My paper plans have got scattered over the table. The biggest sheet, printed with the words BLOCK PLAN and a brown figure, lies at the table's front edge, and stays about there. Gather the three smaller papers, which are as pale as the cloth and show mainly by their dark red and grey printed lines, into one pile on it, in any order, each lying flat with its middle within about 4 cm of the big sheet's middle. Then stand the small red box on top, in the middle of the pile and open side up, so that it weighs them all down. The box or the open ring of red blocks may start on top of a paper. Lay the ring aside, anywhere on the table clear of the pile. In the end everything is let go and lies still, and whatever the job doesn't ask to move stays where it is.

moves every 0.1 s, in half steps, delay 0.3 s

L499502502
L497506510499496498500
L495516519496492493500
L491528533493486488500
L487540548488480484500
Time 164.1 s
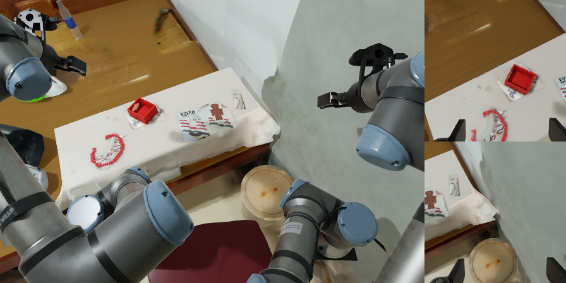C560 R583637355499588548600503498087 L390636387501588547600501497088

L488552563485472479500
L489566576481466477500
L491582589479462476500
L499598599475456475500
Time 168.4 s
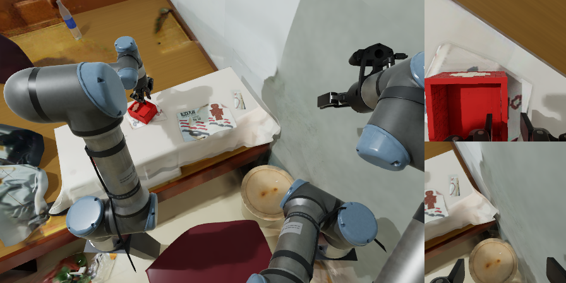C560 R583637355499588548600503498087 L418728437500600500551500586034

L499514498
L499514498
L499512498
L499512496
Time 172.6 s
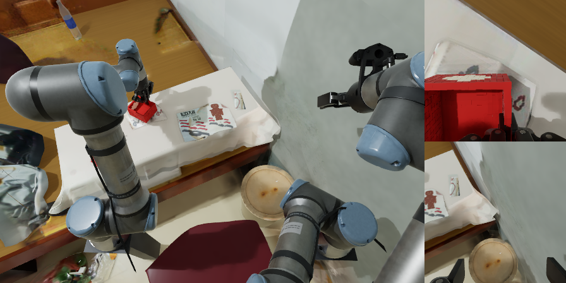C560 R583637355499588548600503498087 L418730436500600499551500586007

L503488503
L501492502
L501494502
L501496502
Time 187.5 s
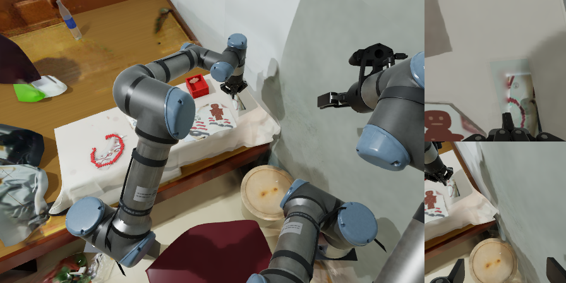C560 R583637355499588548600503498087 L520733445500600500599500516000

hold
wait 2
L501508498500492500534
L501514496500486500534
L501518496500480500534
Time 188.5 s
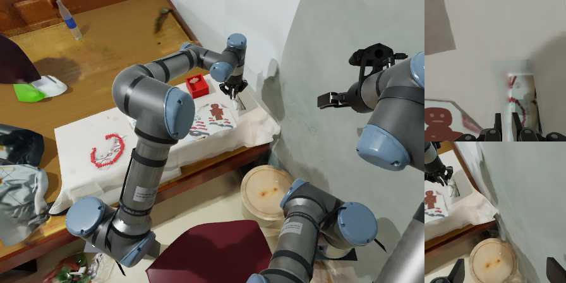C560 R583637355499588548600503498087 L520733445500600500598500521023

L503520495500484500500
L503518495500484500500
L503518495500486500500
L503516497498490499500
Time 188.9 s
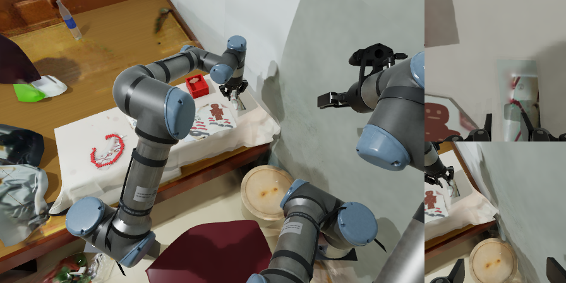C560 R583637355499588548600503498087 L520735445500600500596500528034

L501516496498494499500
L501514496
L501514498
L501514498
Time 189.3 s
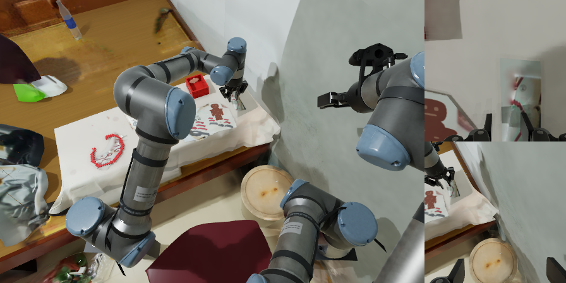C560 R583637355499588548600503498087 L520737444500600500594500534034

L500514500
L500514500
L500514500
L501514498
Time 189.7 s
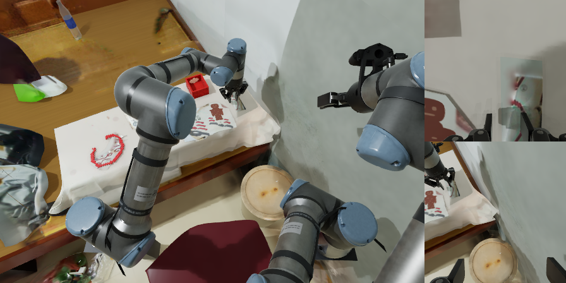C560 R583637355499588548600503498087 L521738444500600500594500535034

L501514498
L501514498
L501512498
L501510498
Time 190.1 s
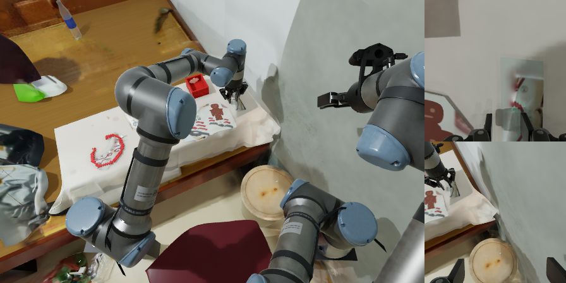C560 R583637355499588548600503498087 L521739444500600500594500535034

L501508498
L501508498
L501506498
L500504500
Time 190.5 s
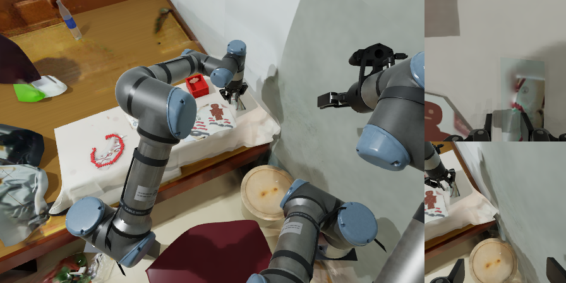C560 R583637355499588548600503498087 L521740444500600500594500535034

hold
hold
hold
hold
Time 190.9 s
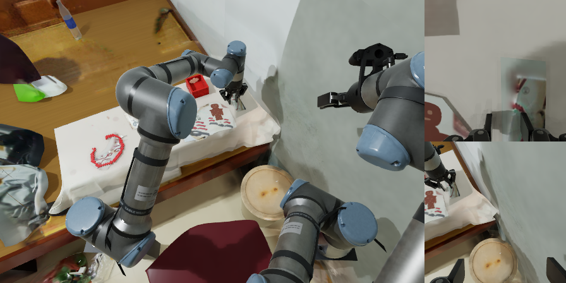C560 R583637355499588548600503498087 L521740444500600500594500535034

hold
hold
L500498500500500500466
L500498500500500500466
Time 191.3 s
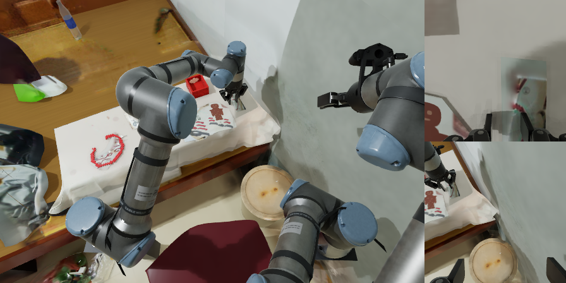C560 R583637355499588548600503498087 L521741444500600499594500535034

L500498500500500500466
hold
L500500500502500501481
L500500500502500501490
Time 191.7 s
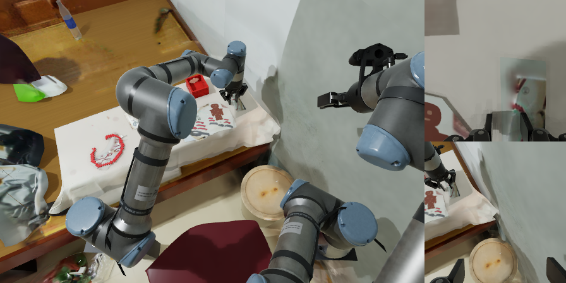C560 R583637355499588548600503498087 L521741444500600499594500535018

L500500500502500501490
L500500500499500502490
hold
hold
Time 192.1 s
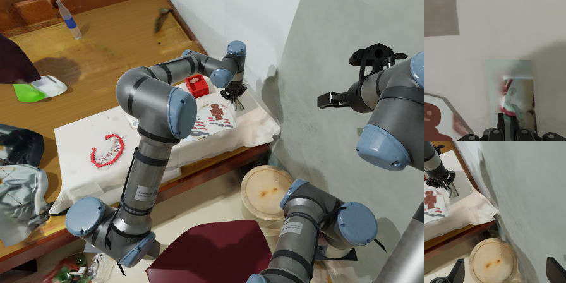C560 R583637355499588548600503498087 L521741444500600500594500535010

hold
hold
L499492498
L497480497
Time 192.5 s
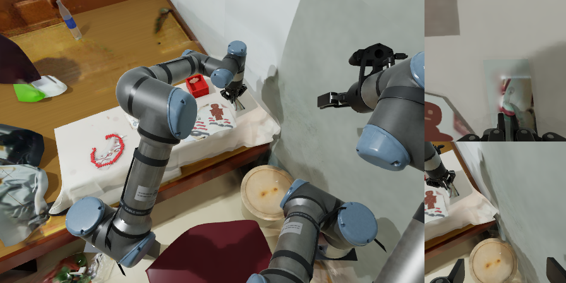C560 R583637355499588548600503498087 L521740444500600500594500535009

L495472497
L491462494
L486456490
L480456489
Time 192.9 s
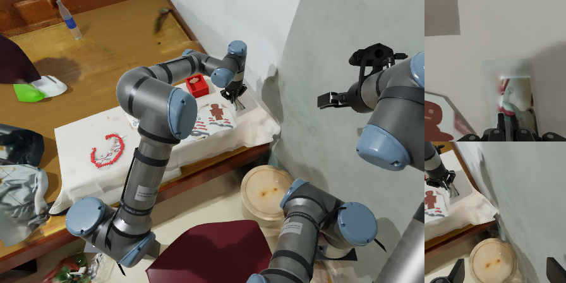C560 R583637355499588548600503498087 L520740444499600499594501535009

L480464489
L486474492
L491482496
L495490497
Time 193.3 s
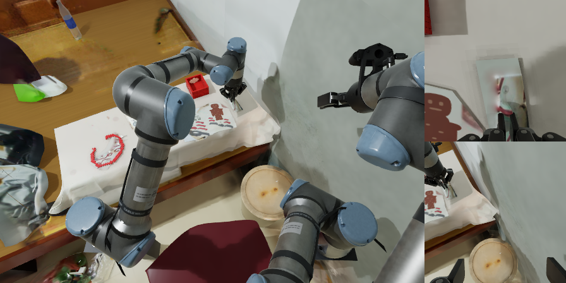C560 R583637355499588548600503498087 L519735443499600499594501535009

L496494499
L496496499
L498496499
hold
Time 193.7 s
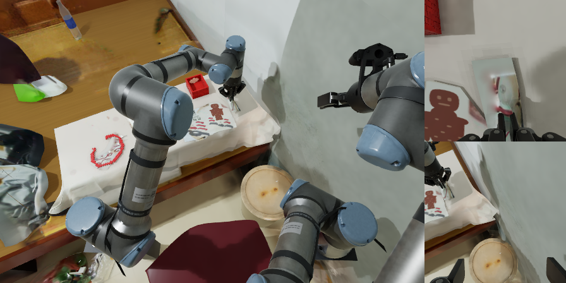C560 R583637355499588548600503498087 L518733442499600499594501535009

hold
hold
hold
hold
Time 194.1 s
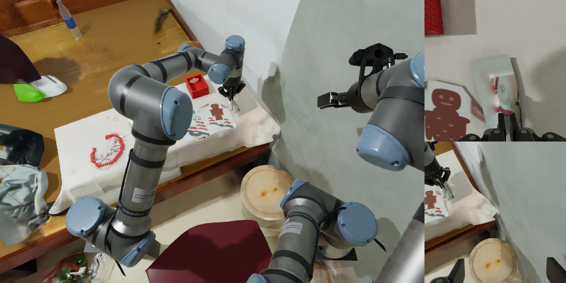C560 R583637355499588548600503498087 L518733442499600499594501535009

hold
L491502496
L463504482
L426508460500498500492
L385510433
L351514404
L333518380500496500492
L330522365
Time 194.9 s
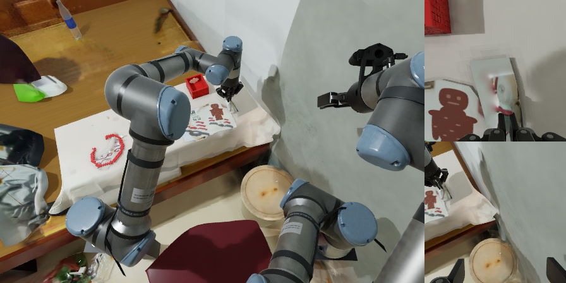C560 R583637355499588548600503498087 L514733440500600499594501535008

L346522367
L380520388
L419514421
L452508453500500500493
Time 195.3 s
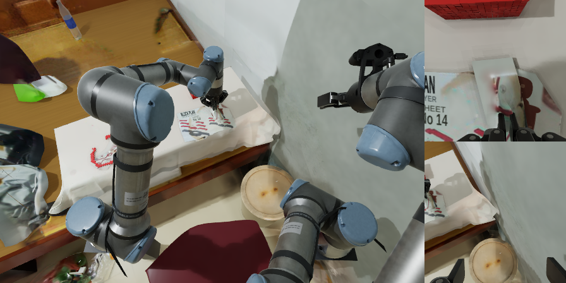C560 R583637355499588548600503498087 L493735425500600500593500536008

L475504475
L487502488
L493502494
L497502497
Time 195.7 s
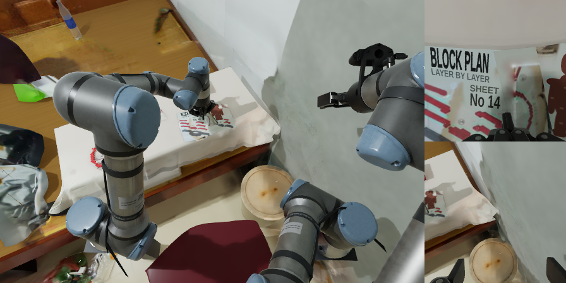C560 R583637355499588548600503498087 L483737416500600500593500537000

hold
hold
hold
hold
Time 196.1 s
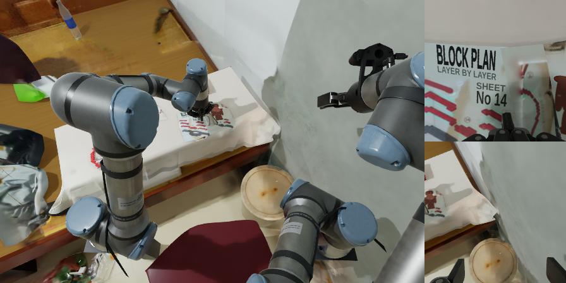C560 R583637355499588548600503498087 L483737415500600500593500537000

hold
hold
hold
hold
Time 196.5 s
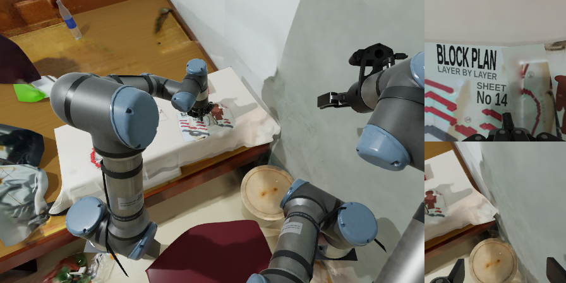C560 R583637355499588548600503498087 L483737415500600500593500537000

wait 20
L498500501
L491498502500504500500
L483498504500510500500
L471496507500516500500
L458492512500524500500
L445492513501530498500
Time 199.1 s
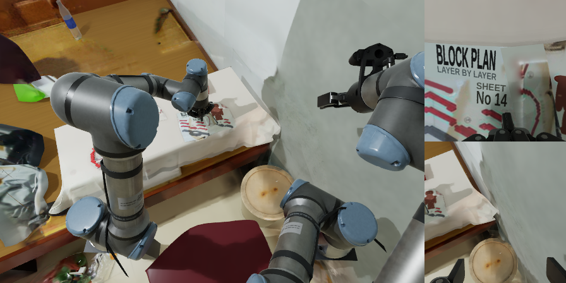C560 R583637355499588548600503498087 L482737415500600499593500536000

L434490516501538498500
L424490515502544499500
L415488515502550501500
L405488515502556501500
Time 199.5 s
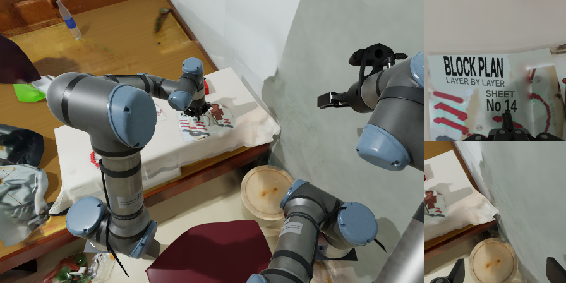C560 R583637355499588548600503498087 L478737416500600499596500528000

L399488513500560500500
L394488512500562500500
L390488509500566500500
L387488506500568500500
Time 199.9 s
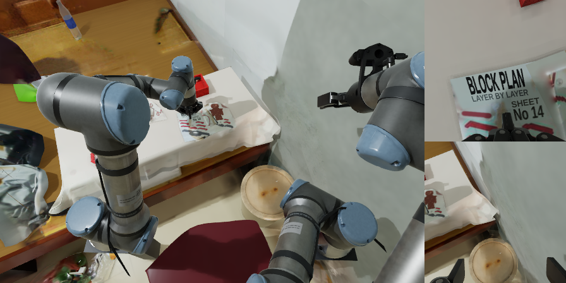C560 R583637355499588548600503498087 L468736418500600500600500508000

L386488501500568500500
L385488499500570500500
L387488496500568500500
L390488492500568500500
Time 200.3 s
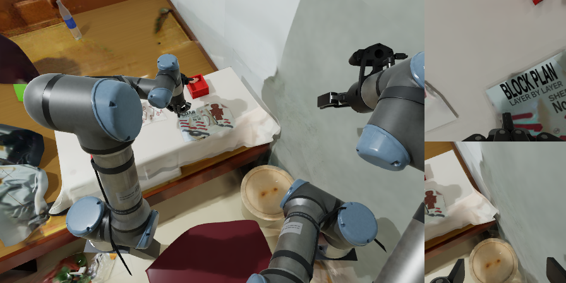C560 R583637355499588548600503498087 L453734419500600500597500477000

L393490489500566500500
L398490488500564500500
L405492486500562500500
L411492485500558500500
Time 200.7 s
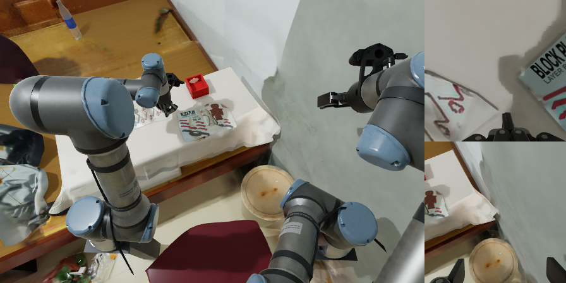C560 R583637355499588548600503498087 L442733419500600499588500453000

L419494485500554500500
L427494485500548500500
L436494485502542501500
L446496486502536501500
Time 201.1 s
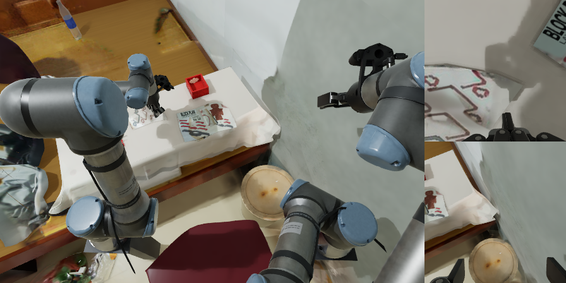C560 R583637355499588548600503498087 L430732417500600499573500432000

L457496489502528501500
L469496492500520500500
L481498495500514500500
L488498497500508500500
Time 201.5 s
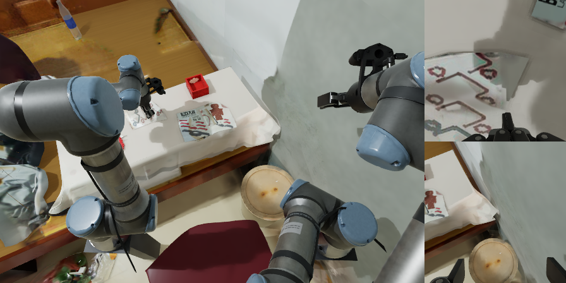C560 R583637355499588548600503498087 L422732415500600500559500420000

L494498498
hold
hold
hold
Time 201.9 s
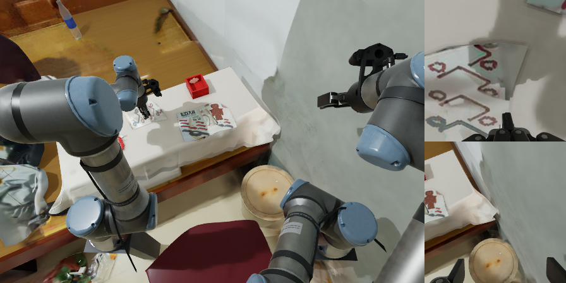C560 R583637355499588548600503498087 L419732415500600500553500416000

hold
hold
L500506500500500500534
L500514500500500500534
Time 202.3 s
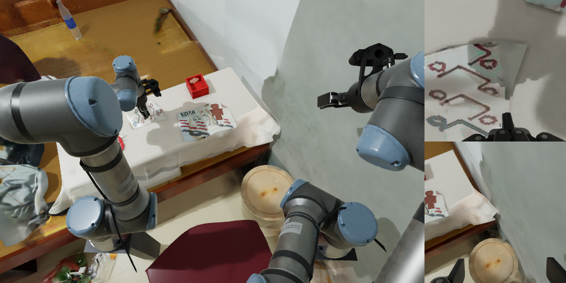C560 R583637355499588548600503498087 L419731414500600500553500415000

L500518500500500500534
L498522499500500500533
L498522499500500500519
L498522499
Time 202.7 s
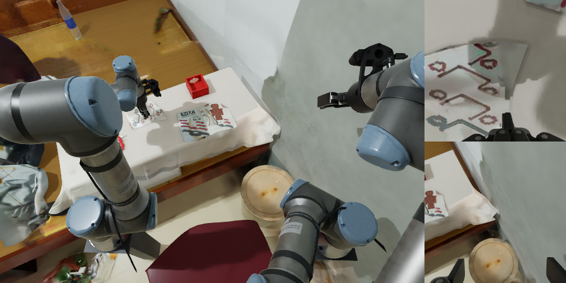C560 R583637355499588548600503498087 L419732415500600500553500415007

L500520500
L500520500
L500518500
L500514500
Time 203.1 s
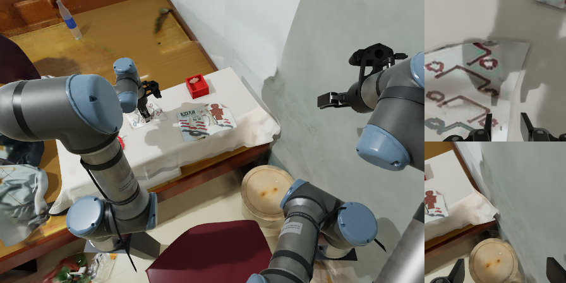C560 R583637355499588548600503498087 L419734415500600500553500415034

L500514500
L500512500
L500512500
L500512500
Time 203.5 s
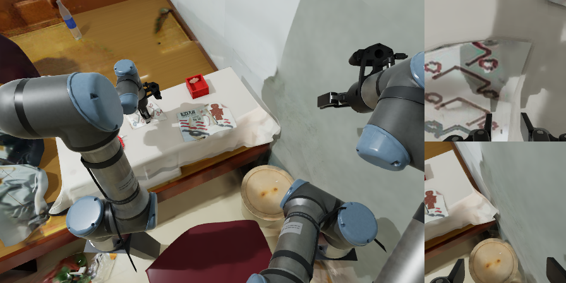C560 R583637355499588548600503498087 L419736415500600500553500415034

L500512500
L500512500
L500512500
L500510500
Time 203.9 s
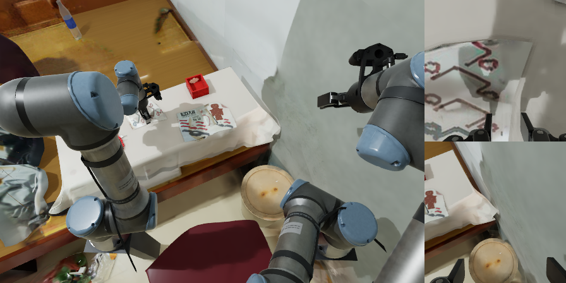C560 R583637355499588548600503498087 L419737415500600500553500415034

L500510500
L500510500
L500512500
L500510500
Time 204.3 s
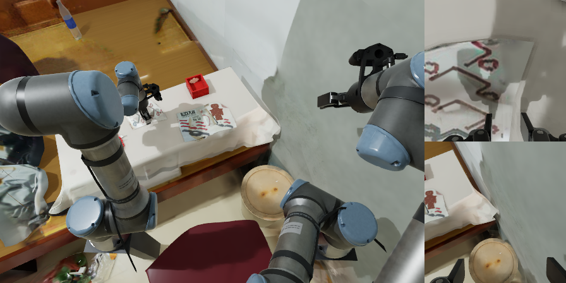C560 R583637355499588548600503498087 L418738415500600500553500415034

L500508500
L500506500
L500506500
L501504498
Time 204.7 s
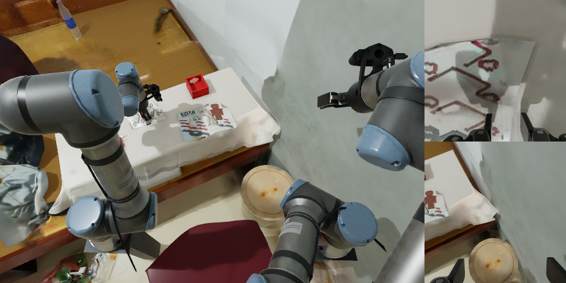C560 R583637355499588548600503498087 L418739415500600500553500415034

hold
hold
hold
hold
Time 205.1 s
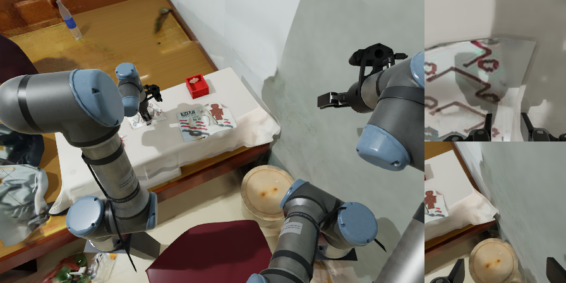C560 R583637355499588548600503498087 L418739415500600500553500415034

hold
L501498502500498500466
L501498502500498500466
L501498502500500500466
L501498502
L499500502500500500481
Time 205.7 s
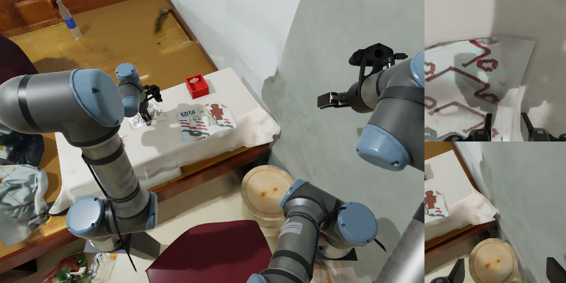C560 R583637355499588548600503498087 L418740414500600500553500415034

L500500500500500500492
L500500500500500500492
L500500500500500500492
hold
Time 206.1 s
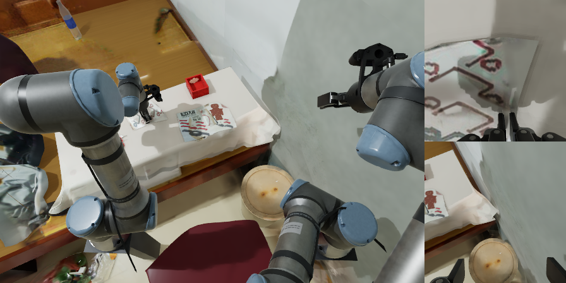C560 R583637355499588548600503498087 L419739415500600500554500416009

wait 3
L502490499
L502478499
L504466499
L504456501
L508454500
L513452499
L517452498
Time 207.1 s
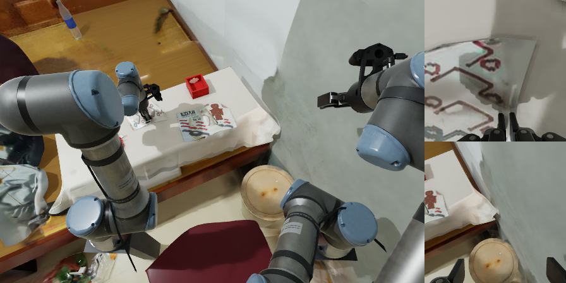C560 R583637355499588548600503498087 L419738414500600500553500415009

L519452499
L517460498
L513470499
L508480500
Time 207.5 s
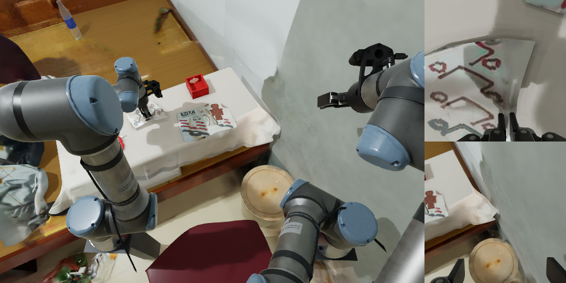C560 R583637355499588548600503498087 L420732414500600500553500415009

L504488501
L502494501
L500496500
hold
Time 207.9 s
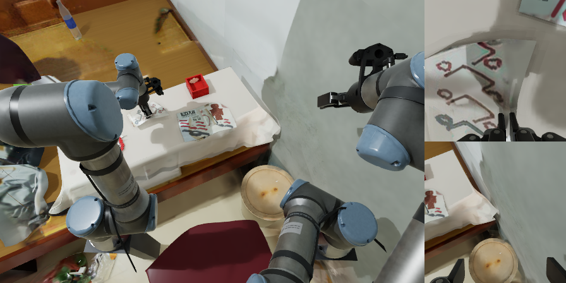C560 R583637355499588548600503498087 L422728414500600500553500415009

hold
hold
hold
hold
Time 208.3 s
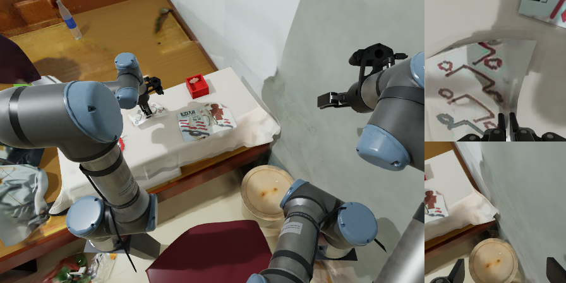C560 R583637355499588548600503498087 L422728414500600500553500415009

hold
L506502502
L523502506500496500492
L549504511500490500492
L582506517500484500492
L614510521500478500492
L647514522500472500492
L675516517500468500492
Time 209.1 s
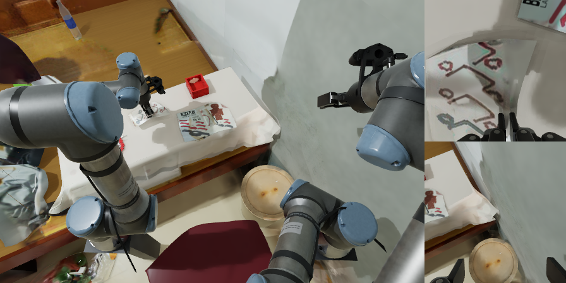C560 R583637355499588548600503498087 L425728415500600500556500417009

L698520510500466500492
L713522500500462500492
L722524487500462500492
L723526475500462500492
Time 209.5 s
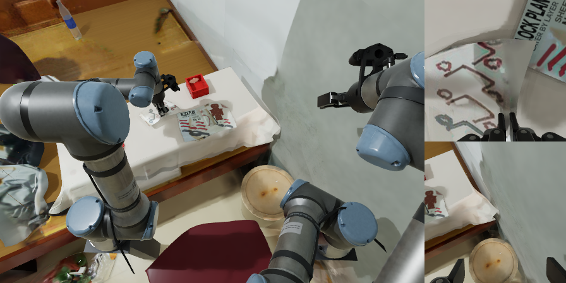C560 R583637355499588548600503498087 L441729417500600500564500423009

L718526466500464500492
L703526458498466499492
L679524456498470499492
L649522458498476499492
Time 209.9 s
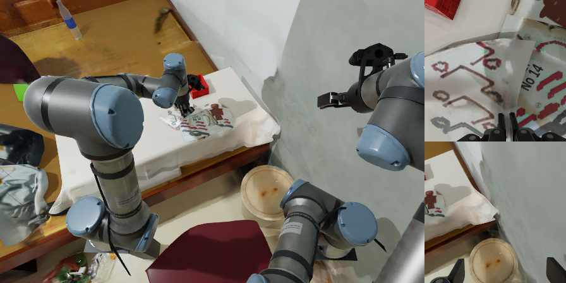C560 R583637355499588548600503498087 L470732416500600500576500435009

L610518465500482500492
L573512475500488500492
L541508484500492500492
L522504493
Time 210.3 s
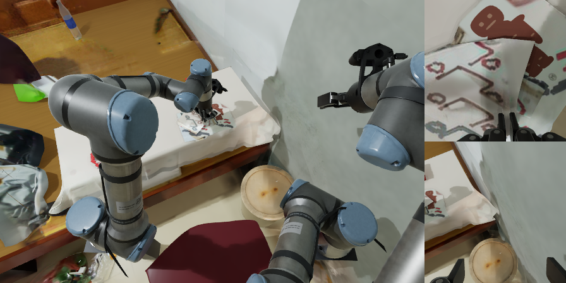C560 R583637355499588548600503498087 L490735411500600500583500445009

L511504497
L506502500
L504502499
hold
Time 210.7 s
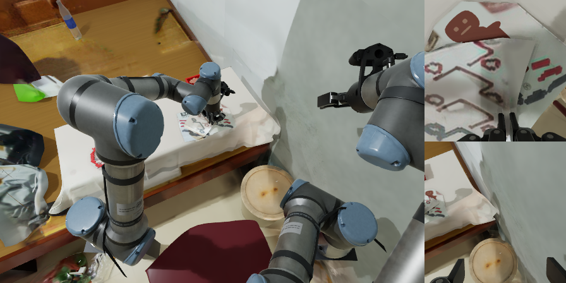C560 R583637355499588548600503498087 L495735409500600500585500448009

hold
hold
L500498500500502500525
L498496499500502500525
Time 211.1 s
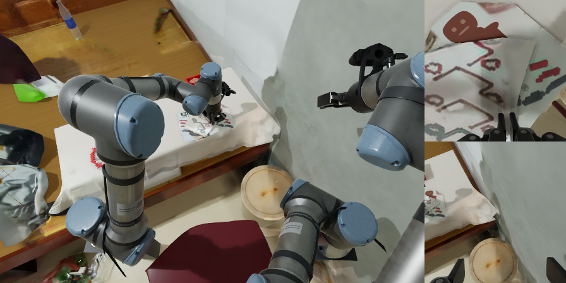C560 R583637355499588548600503498087 L496736409500600500585500448009

L498484499500502500525
L498474499500500500525
L498462501500500500513
L499460502
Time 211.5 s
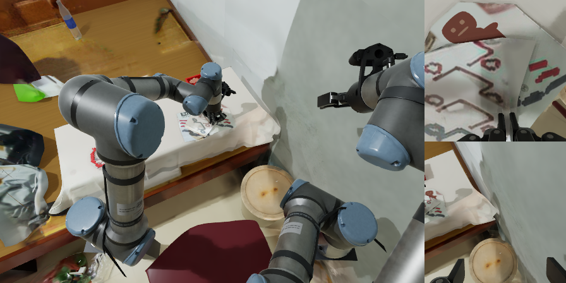C560 R583637355499588548600503498087 L496736409500600500585500448014

L499468502
L499478502
L498486499
L498492499
